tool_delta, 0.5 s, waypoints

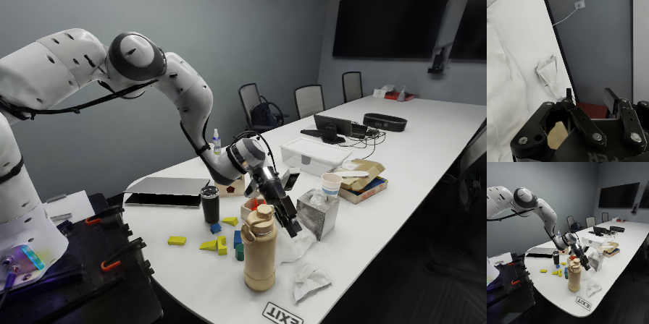R 149 505 545, 42 50 -76, 7 -85 -52, 53. Camera 640, -1 44 90, 100 2 0

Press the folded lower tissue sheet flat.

R495503496500501501500
